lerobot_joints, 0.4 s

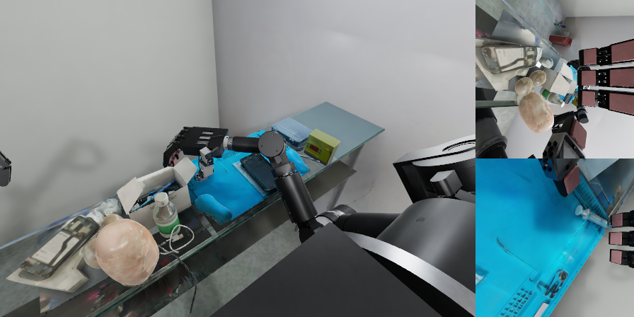R joints 131 -89 -85 -87 -127 -61 137, 651 -236 25, -9 90 -43, 93 -8 -36, 95, tips -31 89 163, 15 190 211, 11 215 186, 11 234 156. L joints 7 52 146 82 23 25 41, 588 174 282, -59 -78 19, -74 62 26, 40, tips -21 -99 156, -32 -139 155, -37 -159 131, -36 -177 103. Torso joints 166. Base. Head -36 41. Camera 96 -37 595, 61 -43 -66, -58 -82 0
{"right_j1.pos": 131.2, "right_j2.pos": -89.1, "right_j3.pos": -85.3, "right_j4.pos": -87.2, "right_j5.pos": -127.1, "right_j6.pos": -61.3, "right_j7.pos": 137.2, "right_grip.pos": 81, "right_thumb_x.pos": -31.4, "right_thumb_y.pos": 88.8, "right_thumb_z.pos": 162.7, "right_index_x.pos": 15.5, "right_index_y.pos": 190.1, "right_index_z.pos": 211.2, "right_middle_x.pos": 11.0, "right_middle_y.pos": 214.7, "right_middle_z.pos": 186.1, "right_ring_x.pos": 11.4, "right_ring_y.pos": 233.8, "right_ring_z.pos": 155.8, "left_j1.pos": 7.0, "left_j2.pos": 51.7, "left_j3.pos": 145.7, "left_j4.pos": 81.8, "left_j5.pos": 22.8, "left_j6.pos": 25.5, "left_j7.pos": 40.8, "left_grip.pos": 33, "left_thumb_x.pos": -20.6, "left_thumb_y.pos": -99.3, "left_thumb_z.pos": 155.6, "left_index_x.pos": -32.3, "left_index_y.pos": -138.6, "left_index_z.pos": 155.2, "left_middle_x.pos": -37.1, "left_middle_y.pos": -159.1, "left_middle_z.pos": 130.9, "left_ring_x.pos": -36.3, "left_ring_y.pos": -176.6, "left_ring_z.pos": 103.4, "t1.pos": 165.7, "forward.pos": 0.0, "left.pos": 0.0, "turn_left.pos": 0.0, "pan.pos": -36.2, "tilt.pos": 41.4}

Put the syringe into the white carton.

{"right_j1.pos": 131.0, "right_j2.pos": -89.2, "right_j3.pos": -85.3, "right_j4.pos": -87.6, "right_j5.pos": -127.2, "right_j6.pos": -61.4, "right_j7.pos": 137.4, "right_grip.pos": 81, "right_thumb_x.pos": -31.4, "right_thumb_y.pos": 88.8, "right_thumb_z.pos": 162.7, "right_index_x.pos": 15.1, "right_index_y.pos": 190.2, "right_index_z.pos": 211.3, "right_middle_x.pos": 10.9, "right_middle_y.pos": 214.6, "right_middle_z.pos": 186.0, "right_ring_x.pos": 11.3, "right_ring_y.pos": 233.7, "right_ring_z.pos": 155.7, "left_j1.pos": 7.0, "left_j2.pos": 51.7, "left_j3.pos": 145.7, "left_j4.pos": 81.8, "left_j5.pos": 22.8, "left_j6.pos": 25.5, "left_j7.pos": 40.8, "left_grip.pos": 32, "left_thumb_x.pos": -19.9, "left_thumb_y.pos": -99.4, "left_thumb_z.pos": 155.8, "left_index_x.pos": -32.4, "left_index_y.pos": -138.6, "left_index_z.pos": 155.3, "left_middle_x.pos": -36.7, "left_middle_y.pos": -159.9, "left_middle_z.pos": 131.5, "left_ring_x.pos": -36.4, "left_ring_y.pos": -176.5, "left_ring_z.pos": 103.3, "t1.pos": 165.7, "forward.pos": -0.2, "left.pos": 0.1, "turn_left.pos": 0.0, "pan.pos": -36.2, "tilt.pos": 41.4}
